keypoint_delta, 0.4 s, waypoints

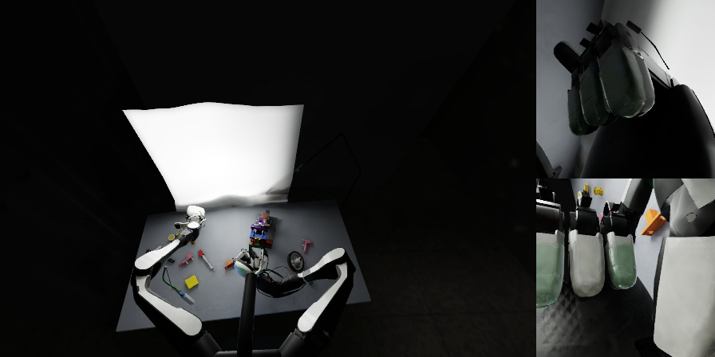R -81 1072 385, 2 82 57, 99 4 -9, 9, tips 44 87 62, 47 56 70, 19 76 -1, 32 72 -13, 47 73 -29. L -399 1142 572, -2 100 -1, -19 1 98, 35, tips 14 -101 67, 19 -43 74, 9 -76 -4, 27 -74 -14, 44 -77 -30. Camera 1200, 1 78 63, 100 -1 0

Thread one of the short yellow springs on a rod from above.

R500500500509500499491500501t500500500 L500497501490499505516500500t500501500i500499500
